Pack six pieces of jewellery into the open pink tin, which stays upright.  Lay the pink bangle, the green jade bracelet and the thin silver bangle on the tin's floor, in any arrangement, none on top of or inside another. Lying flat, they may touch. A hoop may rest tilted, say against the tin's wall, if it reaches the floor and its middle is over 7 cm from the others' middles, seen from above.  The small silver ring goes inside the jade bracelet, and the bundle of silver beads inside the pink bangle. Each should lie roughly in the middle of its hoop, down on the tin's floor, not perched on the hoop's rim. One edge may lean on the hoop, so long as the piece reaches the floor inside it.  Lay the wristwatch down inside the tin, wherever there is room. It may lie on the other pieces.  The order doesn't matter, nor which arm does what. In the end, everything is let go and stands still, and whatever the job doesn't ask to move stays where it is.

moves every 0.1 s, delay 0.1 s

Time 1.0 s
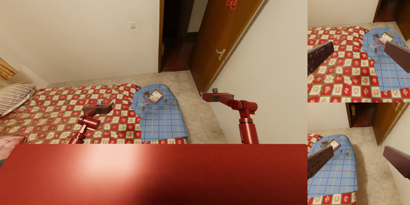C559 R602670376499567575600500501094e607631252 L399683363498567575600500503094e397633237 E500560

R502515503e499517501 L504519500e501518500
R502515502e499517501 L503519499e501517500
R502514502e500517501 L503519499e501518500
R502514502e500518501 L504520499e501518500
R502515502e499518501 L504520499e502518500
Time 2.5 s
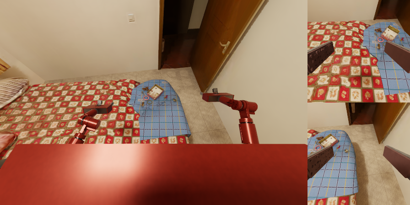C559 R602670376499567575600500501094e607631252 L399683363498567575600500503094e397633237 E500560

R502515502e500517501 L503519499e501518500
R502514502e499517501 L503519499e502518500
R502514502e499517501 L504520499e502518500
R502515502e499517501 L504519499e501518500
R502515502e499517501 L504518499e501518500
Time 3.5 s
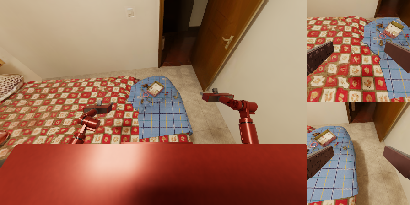C559 R602670376499567574600500501094e607631252 L399683363498567575600500503094e397633237 E500560

R502515503e499517501 L503519499e501518500
R502514502e500517501 L503519499e501518500
R502514502e500517501 L504519499e501518500
R502515502e499517501 L504519499e502518500
R501515502e499518501 L504520499e502518500
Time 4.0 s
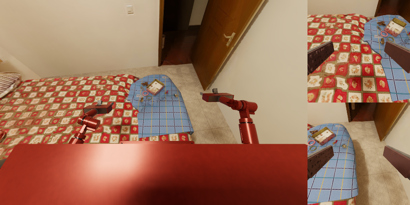C559 R602671376499567574600500501094e607631252 L399683363498567575600500503094e397633237 E500560

R502515502e499518501 L504520499e501518500
R502515502e500517501 L503519499e501518500
R502514502e500517501 L504519499e501518500
R502514502e499517501 L504519500e501518500
R502515503e499517501 L504519499e502518500
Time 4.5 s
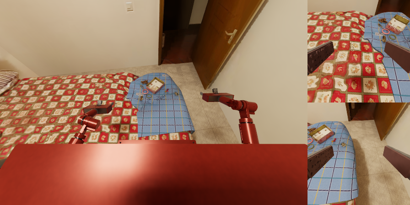C559 R602671376499567574600500501094e607631252 L399683363498567575600500503094e397633237 E500560

R502515503e499517501 L504519499e502518500
R502514502e499517501 L503519499e501518500
R502514502e500518501 L503519499e501518500
R501515502e500517501 L504519499e501518500
R502515502e499517501 L504520499e501518500
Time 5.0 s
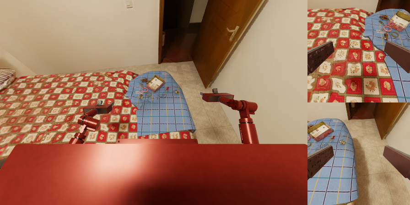C559 R602671376499567574600500501094e607631252 L399683363498567575600500503094e397633237 E500560

R502514502e499517501 L504519499e502518500
R502514502e499517501 L504519499e502518500
R502515502e499517501 L504519499e501518500
R502515502e500518501 L504519500e501518500
R502508502e500512501 L504513499e501512500
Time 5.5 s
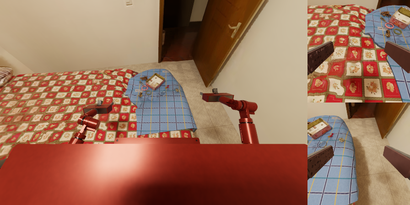C559 R602671376499567574600500501094e607630252 L399683363498567575600500503094e397633237 E500560

R502502502e499505501 L504507499e501506500
R502500503e499503501 L503505499e502503500
R502500503e500504501 L503505499e502504500
R502499502e500505501 L504504499e501505500
R502499502e500506501 L504504499e501506500
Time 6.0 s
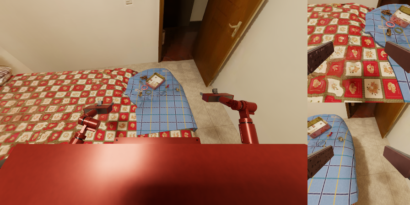C559 R602671376499567574600500501094e607631252 L399684363498567575600500503094e397633237 E500560

R502501502e499504501 L504505499e501505500
R502500502e499503501 L504504499e501504500
R502499502e500504501 L504504500e501505500
R502500502e500505502 L504504499e501506500
R502501503e499504501 L504505499e501504500
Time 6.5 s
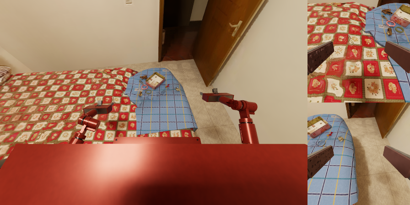C559 R602671376499567575600500501094e607631252 L399683363498567574600500503094e397633237 E500560

R501500503e499503501 L504504499e502503500
R502499502e500504501 L503504499e502504500
R502499502e500505501 L504504499e501505500
R502500502e500506501 L504504499e501506500
R502500502e499503501 L503504499e501504500
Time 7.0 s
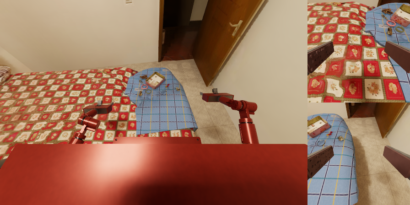C559 R602671376499567575600500501094e607630252 L399683363498567575600500503094e397633237 E500560

R502497502e499501501 L504502500e501502500
R502497502e499501501 L504502499e501502500
R502498502e500501501 L504502499e501502500
R502498502e500501501 L504502499e501502500
R502497502 L504502499
R502497503 L503502499
R502497503 L503502499
R502497502 L502502499
R502497502 L503501500
R502498502 L503501500
R501498502
R501497502
R502497502
R502497502
R502497502
R502497503
R502497503
R502497502 B504497500
R502498502 B508494499
R502498502 B512491498
R502497502 B514489497
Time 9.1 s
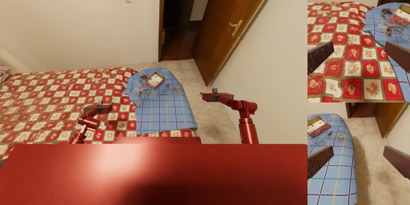C559 R602671376499567575600500501094e607631252 L400683363498567574600499503094e397633237 E500560

R502497502 B515489497
R502497502 B515489497
R501497502 B515489497
R501499502 B515489497
B515489497
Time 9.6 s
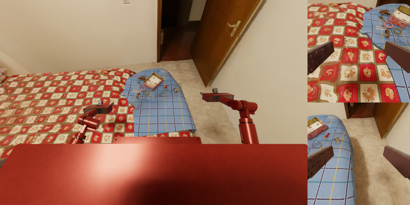C559 R602670376499567575600500501094e607631252 L400683363498567574600499503094e397633237 E500560

B515489497
B515489497
B515489497
B515489497
B515489497
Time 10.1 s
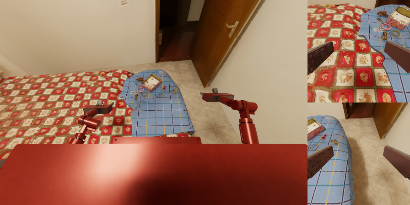C559 R602671376499567575600500501094e607631252 L400683363498567574600499503094e397633237 E500560

B514489497
B514489497
B514489497
B515489497
B515489497
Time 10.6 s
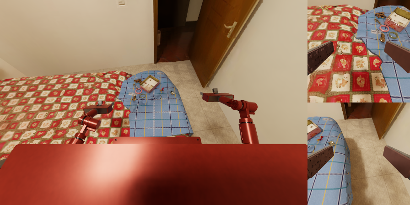C559 R602671376500567575600500501094e607631252 L400683363498567574600499503094e397633237 E500560

B515489497
B515489497
B515489497
B515489497
B515489497
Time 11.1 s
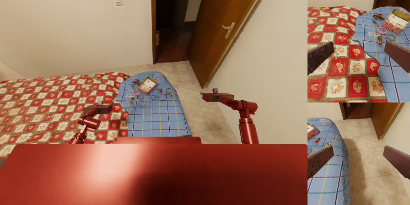C559 R602671376500567575600500501094e607631252 L400683363498567574600499503094e397633237 E500560

B515489497
B515489497
B515489497
B515489497
B515489497
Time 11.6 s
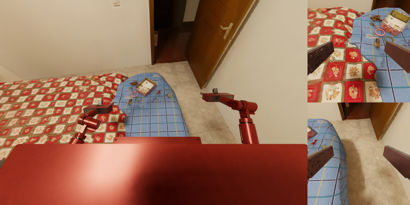C559 R602671376500567575600500501094e607631252 L400683363498567574600499503094e397633237 E500560

B515489497
B514489497
B514489497
B514489497
B515489497
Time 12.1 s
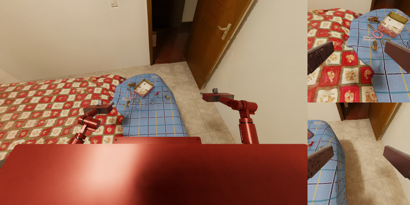C559 R602671376500567575600500501094e607631252 L400683363498567574600499503094e397633237 E500560

B515489497
B515489497
B515489496
B515489497
B515489497
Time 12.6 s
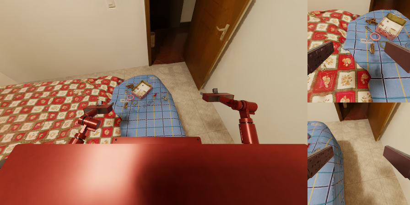C559 R602671376500567575600500501094e607631252 L400683363498567574600499503094e397633237 E500560

B515489497
B515489497
B515489497
B515489497
B515489497
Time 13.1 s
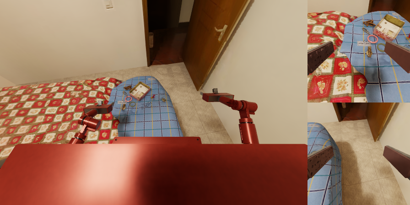C559 R602671376500567575600500501094e607631252 L400683363498567574600499503094e397633237 E500560

B515489497
B515489497
B515489497
B514488497
B514488497
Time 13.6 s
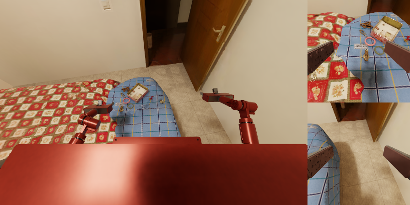C559 R602671376500567575600500501094e607631252 L400683363498567574600499503094e397633237 E500560

B514489497
B515489497
B515489496
B515489497
B515489497
